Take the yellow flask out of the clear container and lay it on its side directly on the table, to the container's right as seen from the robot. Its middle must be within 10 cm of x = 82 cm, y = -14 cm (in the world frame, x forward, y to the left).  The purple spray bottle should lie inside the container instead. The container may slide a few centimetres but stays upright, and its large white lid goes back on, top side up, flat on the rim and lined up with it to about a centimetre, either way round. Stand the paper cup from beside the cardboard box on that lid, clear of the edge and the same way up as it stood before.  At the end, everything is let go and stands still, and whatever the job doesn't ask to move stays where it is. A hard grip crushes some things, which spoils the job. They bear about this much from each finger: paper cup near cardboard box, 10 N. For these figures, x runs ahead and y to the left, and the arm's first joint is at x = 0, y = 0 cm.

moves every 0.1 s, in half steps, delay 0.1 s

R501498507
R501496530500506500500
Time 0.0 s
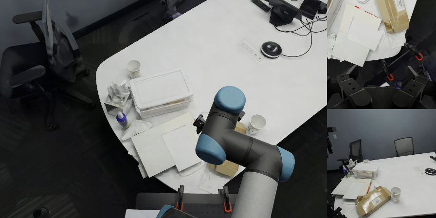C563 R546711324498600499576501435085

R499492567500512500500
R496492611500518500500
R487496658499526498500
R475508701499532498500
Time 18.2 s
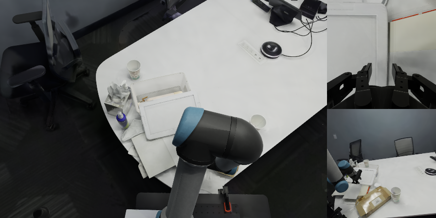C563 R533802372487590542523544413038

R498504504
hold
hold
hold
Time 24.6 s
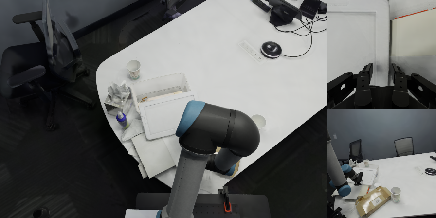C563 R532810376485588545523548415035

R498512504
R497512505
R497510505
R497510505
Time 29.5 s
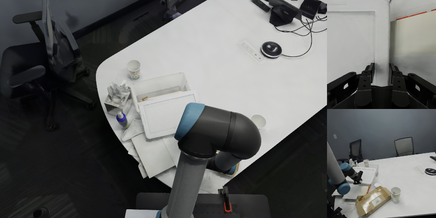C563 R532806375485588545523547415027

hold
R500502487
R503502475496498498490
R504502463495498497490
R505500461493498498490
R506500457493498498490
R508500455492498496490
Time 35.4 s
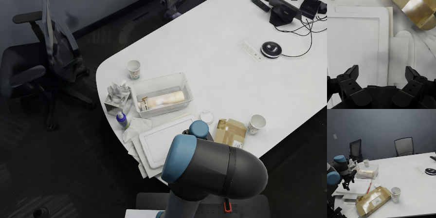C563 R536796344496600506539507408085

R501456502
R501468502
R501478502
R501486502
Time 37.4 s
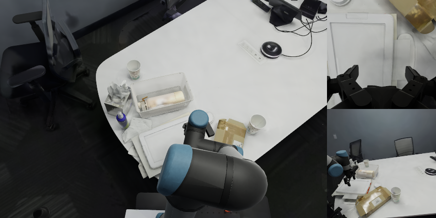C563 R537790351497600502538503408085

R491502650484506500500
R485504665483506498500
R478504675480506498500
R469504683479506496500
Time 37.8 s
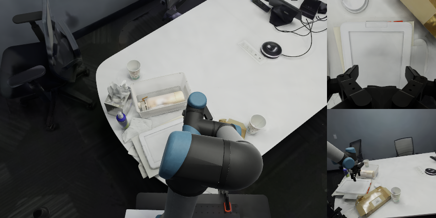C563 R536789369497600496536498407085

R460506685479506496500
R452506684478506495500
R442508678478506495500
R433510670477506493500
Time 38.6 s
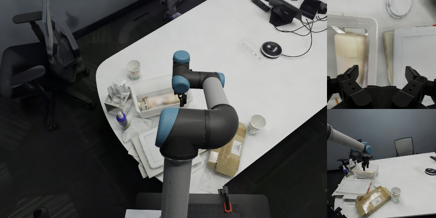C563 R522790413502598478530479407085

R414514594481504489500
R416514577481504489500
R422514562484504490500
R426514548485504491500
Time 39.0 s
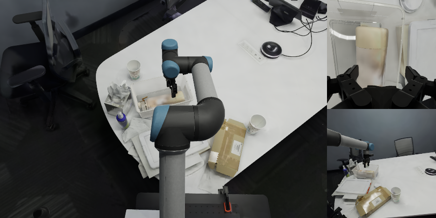C563 R512790425506595471527470409085

R435514537485502491500
R444514526488502492500
R455514518491502495500
R469512509493502495500
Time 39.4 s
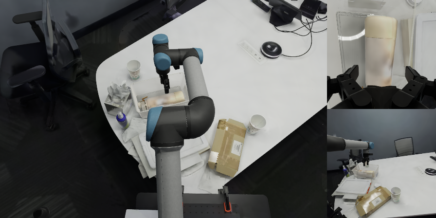C563 R505791429508594466525465410085

R480512503
R488510502
R494510499
R497510500
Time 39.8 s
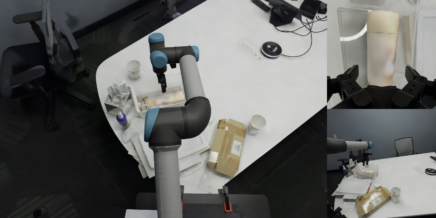C563 R502791430510593464524463410085

R499510498
R499508498
R502506499
hold
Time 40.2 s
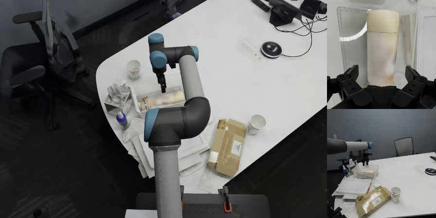C563 R502792430510593464524463410085

hold
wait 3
R502510496
R501522492
R503532488
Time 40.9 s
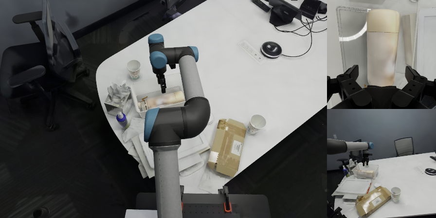C563 R502793430510593464524462410085

R503536485
R503538485500502500500
R503538485
R503530488
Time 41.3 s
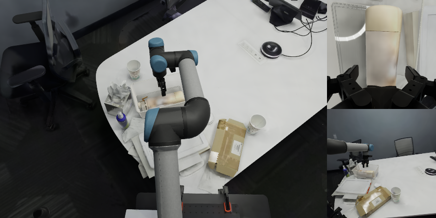C563 R502798428510592463524462411085

R503530488
R504532486
R504534486
R506536485
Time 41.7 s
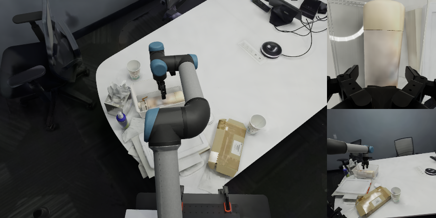C563 R502803426510592463523462411085

R506536485
R506536485
R504530486
R504524489
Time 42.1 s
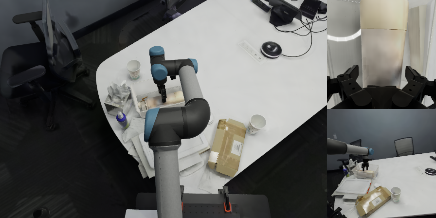C563 R503809423510592463523462411085

R504520492
R504516492
R505516493
R503510495
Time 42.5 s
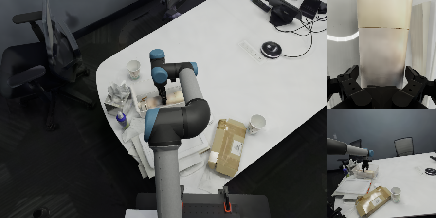C563 R503813422510592463523462411085

R503504498
hold
hold
R502496503501502502460
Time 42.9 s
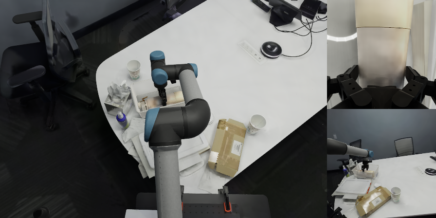C563 R503814421510592463523462411085

R502496503501502502460
R502496503501502502460
R502496503
R501496502501502502460
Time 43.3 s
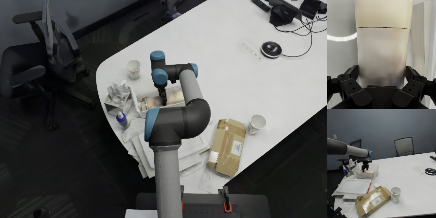C563 R503814421509592463523462410084

R501496502500502500460
R501496502500502500460
R501496502
R501496502
R501496502
hold
R499486506503500500490
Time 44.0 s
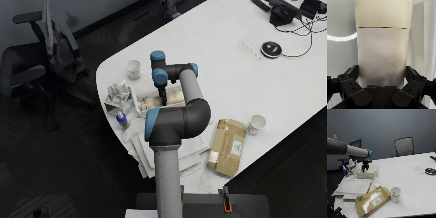C563 R503814421509592463522462410084

R499474508
R497464512
R497454515
R496448518
R495446519504500502490
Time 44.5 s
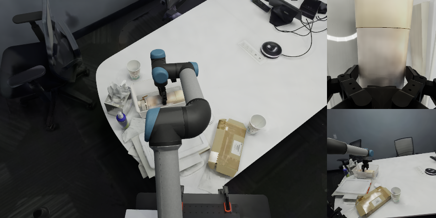C563 R503811422509593463522462410084

R495444519
R494446518
R496446514507498502490
R496444511508498501490
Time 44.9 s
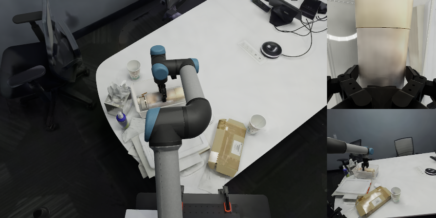C563 R503806424508593464522463410083

R497442510511498501490
R498442507511498501490
R497442505512498503490
R498442504512500503490
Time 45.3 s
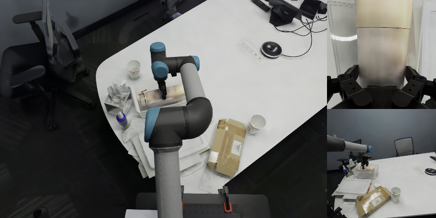C563 R503800425508594467523466409083

R498442504512500503490
R498446504512500503490
R500446503512498503490
R498446501512498503490
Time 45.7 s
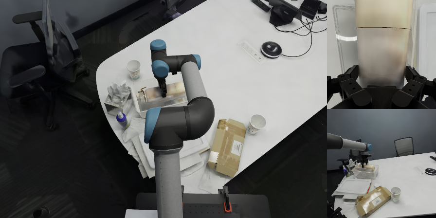C563 R503794425507596472523471407083

R498446501512498503490
R498444501512498503490
R498444501512500503490
R498444501512500503490
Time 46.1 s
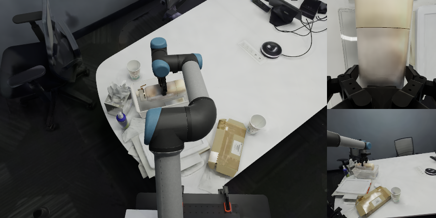C563 R502788425506597477523476406083

R500444503512500503490
R500446503512498503490
R500458503510498503490
R498470501507498502490
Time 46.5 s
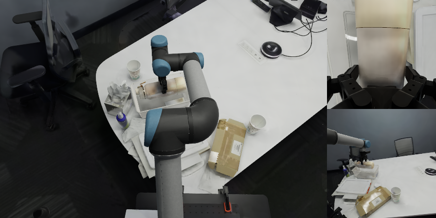C563 R503782425505598481523480405083

R498480501
R498486501
R498490501
R498492501
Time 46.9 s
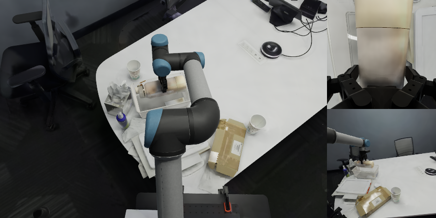C563 R502780426504598482524482405083

R498492501
R498494501
hold
hold
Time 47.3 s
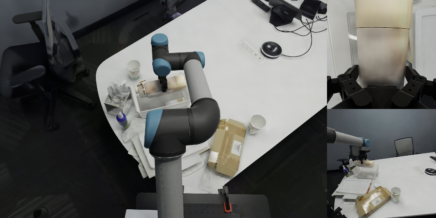C563 R502779426504598483524483405083

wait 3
R534502514
R625502549
R755500587
R740504581
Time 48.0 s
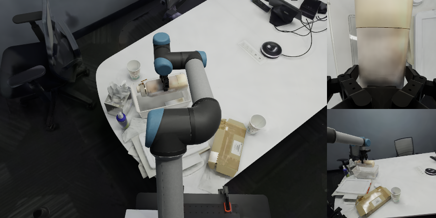C563 R507779428504599483524483405083

R695506560
R768506561
R712508542
R807508543
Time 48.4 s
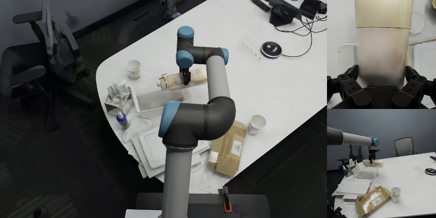C563 R535778437504599484524483405083

R747508529
R790508518
R717510507
R695510499
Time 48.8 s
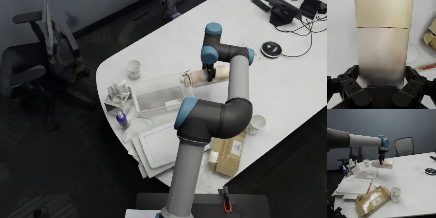C563 R567778442504599484524483404083

R633510497
R586510496
R549510497
R526510497
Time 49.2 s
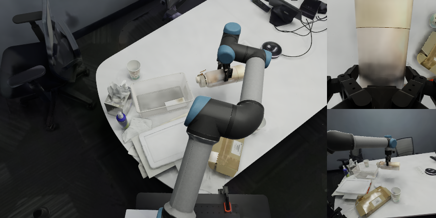C563 R585778442504599484524483404083

R515510496
R509510498
R506510498
R504508499
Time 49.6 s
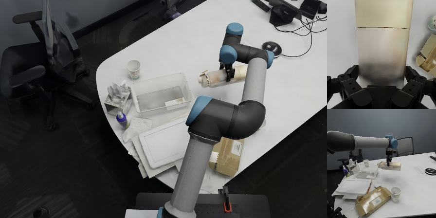C563 R587778441504599483524483405083

R502504499
hold
hold
hold
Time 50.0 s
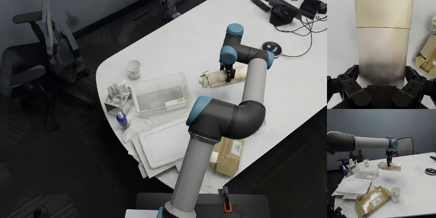C563 R588779441504598483524482405083

hold
R497510500
R497522500
R498534501
R497544500
R497550500
R497552500
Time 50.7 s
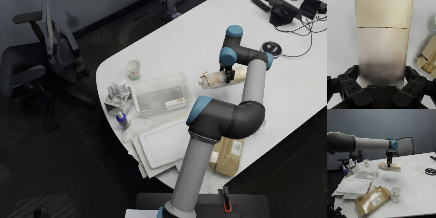C563 R588782441504598483524483405083

R497552500
R497552500
R497554500
R497554500
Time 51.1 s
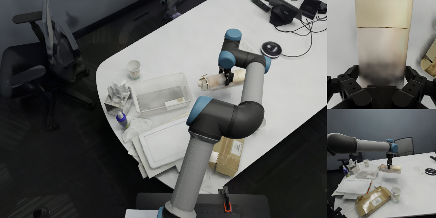C563 R588788441504598483524483405083

R497554500
R497554500
R497554500
R496554498
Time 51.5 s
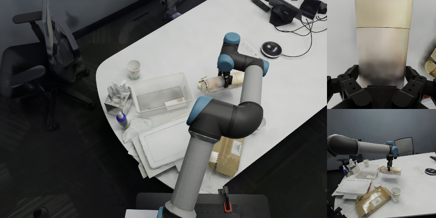C563 R588794442504598483524483405083

R496554498
R496554498
R497554500
R497554500
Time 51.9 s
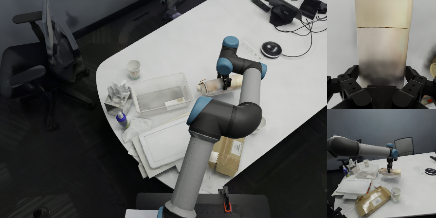C563 R588800441504598483524483405083

R497554500
R498554497
R498554497
R496548498
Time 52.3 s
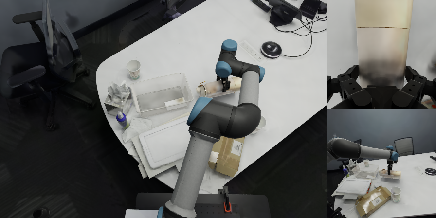C563 R588806442504598483524483405083

R496542498
R497536500
R497532500
R497524500
